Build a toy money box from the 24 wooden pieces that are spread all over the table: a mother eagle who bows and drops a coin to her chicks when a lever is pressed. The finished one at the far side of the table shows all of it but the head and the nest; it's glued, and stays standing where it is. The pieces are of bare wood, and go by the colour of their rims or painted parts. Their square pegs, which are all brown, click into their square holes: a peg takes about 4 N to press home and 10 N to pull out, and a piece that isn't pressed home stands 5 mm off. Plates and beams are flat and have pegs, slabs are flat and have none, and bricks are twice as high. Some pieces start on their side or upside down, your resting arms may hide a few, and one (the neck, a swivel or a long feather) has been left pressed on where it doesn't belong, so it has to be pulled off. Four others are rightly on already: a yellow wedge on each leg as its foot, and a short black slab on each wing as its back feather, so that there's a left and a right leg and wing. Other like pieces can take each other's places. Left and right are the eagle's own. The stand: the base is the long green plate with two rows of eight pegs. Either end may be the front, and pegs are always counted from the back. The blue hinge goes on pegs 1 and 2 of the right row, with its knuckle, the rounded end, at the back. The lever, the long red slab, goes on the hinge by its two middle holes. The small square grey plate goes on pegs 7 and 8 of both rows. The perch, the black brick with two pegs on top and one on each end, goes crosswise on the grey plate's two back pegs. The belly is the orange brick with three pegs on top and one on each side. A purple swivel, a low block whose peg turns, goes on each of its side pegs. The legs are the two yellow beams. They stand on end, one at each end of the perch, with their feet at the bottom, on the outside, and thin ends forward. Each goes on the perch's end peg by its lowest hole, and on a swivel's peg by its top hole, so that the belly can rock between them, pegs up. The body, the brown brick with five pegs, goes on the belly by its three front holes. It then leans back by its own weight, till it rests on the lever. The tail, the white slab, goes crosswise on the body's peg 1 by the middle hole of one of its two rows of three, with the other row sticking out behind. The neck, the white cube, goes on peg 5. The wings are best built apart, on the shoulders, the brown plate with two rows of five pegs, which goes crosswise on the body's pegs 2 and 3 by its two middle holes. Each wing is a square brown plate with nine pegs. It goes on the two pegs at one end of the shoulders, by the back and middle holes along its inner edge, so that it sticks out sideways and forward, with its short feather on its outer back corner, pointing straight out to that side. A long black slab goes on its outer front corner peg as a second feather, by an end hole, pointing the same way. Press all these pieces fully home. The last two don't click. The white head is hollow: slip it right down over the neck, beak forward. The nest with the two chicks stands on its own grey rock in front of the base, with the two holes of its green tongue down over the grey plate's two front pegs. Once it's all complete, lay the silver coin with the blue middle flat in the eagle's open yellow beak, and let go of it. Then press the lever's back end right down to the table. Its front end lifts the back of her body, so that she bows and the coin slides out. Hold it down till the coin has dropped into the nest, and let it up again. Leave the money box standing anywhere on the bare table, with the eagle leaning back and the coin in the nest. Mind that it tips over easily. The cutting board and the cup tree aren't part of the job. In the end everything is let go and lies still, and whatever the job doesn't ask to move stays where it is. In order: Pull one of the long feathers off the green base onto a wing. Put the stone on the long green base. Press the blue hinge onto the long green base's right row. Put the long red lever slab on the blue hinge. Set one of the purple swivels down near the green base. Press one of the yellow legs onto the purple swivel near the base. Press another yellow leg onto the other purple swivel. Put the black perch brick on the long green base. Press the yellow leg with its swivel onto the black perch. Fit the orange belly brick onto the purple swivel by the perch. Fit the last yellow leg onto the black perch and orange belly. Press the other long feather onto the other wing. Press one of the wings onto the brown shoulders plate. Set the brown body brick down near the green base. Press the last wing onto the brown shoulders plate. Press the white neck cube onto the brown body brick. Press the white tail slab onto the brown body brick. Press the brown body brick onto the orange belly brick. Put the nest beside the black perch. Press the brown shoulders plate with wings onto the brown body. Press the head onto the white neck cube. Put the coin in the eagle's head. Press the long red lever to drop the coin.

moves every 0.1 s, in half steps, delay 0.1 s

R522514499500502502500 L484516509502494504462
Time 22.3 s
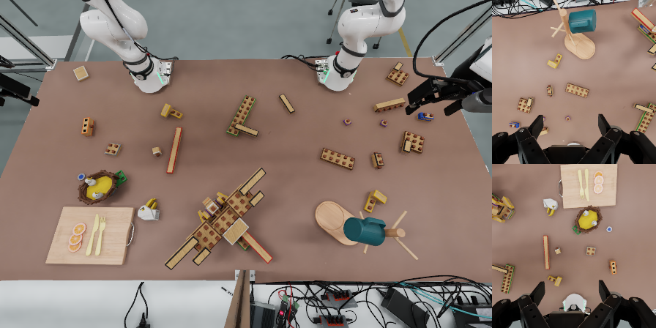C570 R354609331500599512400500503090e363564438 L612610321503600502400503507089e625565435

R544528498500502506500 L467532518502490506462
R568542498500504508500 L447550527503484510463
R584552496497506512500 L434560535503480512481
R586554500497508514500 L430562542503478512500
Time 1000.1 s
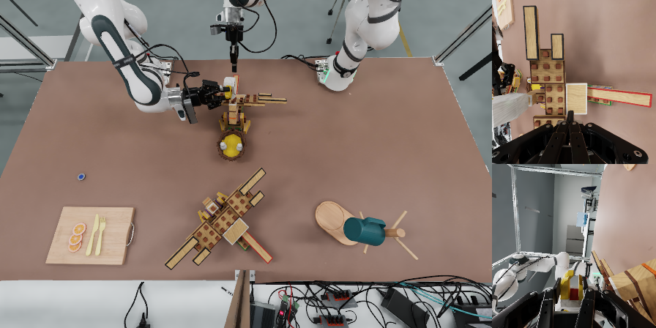C570 R484666387599502514499599488039e378566434 L485683431495583445505556583000e593570450

R509512486506490498490
R509508486506490500490
R507508486504492500490
R507508486504492500490
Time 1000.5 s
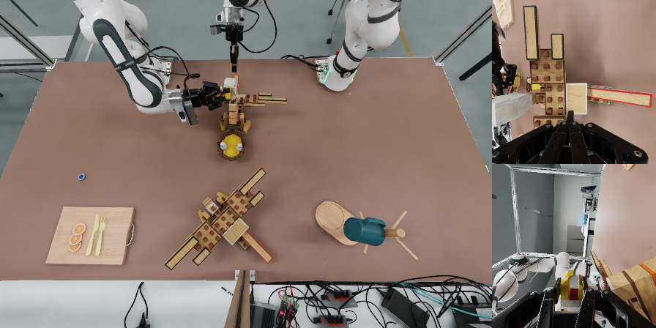C570 R484667387599502515500599489039e378567432 L485683431495583445505556583000e593570450

R507508488506494500490
R507506490506494500490
R506504496506496500490
hold
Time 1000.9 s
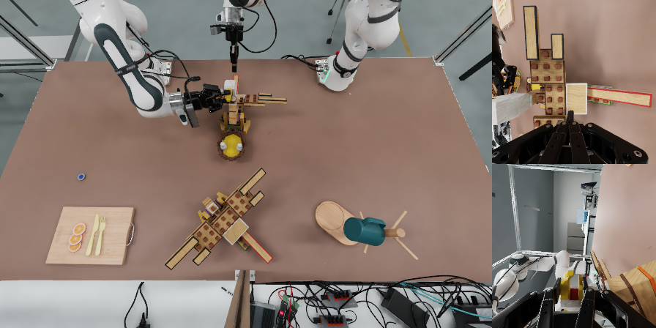C570 R485668385598502518500600490039e379568429 L485683431495583445505556583000e593570450

hold
R498496504
R498494506
R498494504
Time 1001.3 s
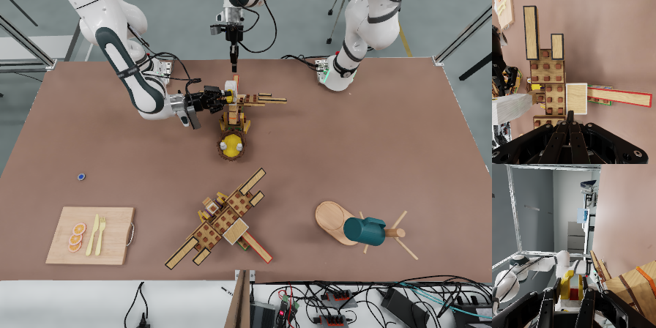C570 R485668384598501518500600492039e380569428 L485683431495583445505556583000e593570450

R498494504
R498494504
R498494504
R498494504
R498494504
R498494504
R498496504
R498498506
R498502506
R498504506
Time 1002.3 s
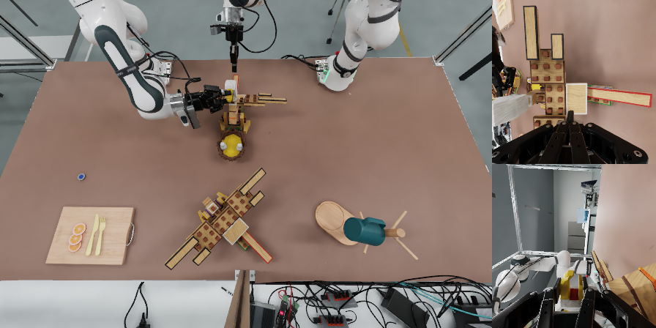C570 R485667384598501518501600491039e379568429 L485683431495583445505556583000e593570450

R498504506
R498504502
hold
hold
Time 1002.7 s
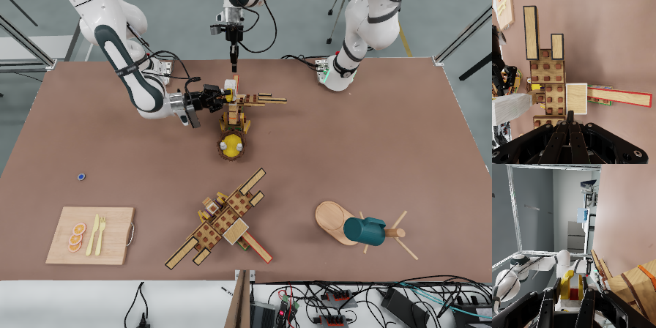C570 R485667385598501519500600492039e379568429 L485683431495583445505556583000e593570450

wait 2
R508504498498500502490
R512506497496500504490
R516506497
R514510495
R513512489
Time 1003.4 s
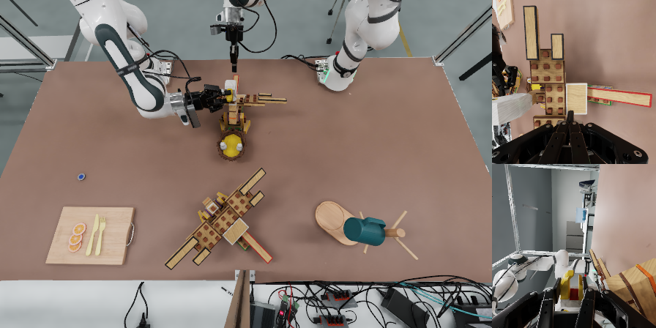C570 R485668386598503519499600491039e379568429 L485683431495583445505556583000e593570450

R511514485
R511516483
R511514483
R511514483
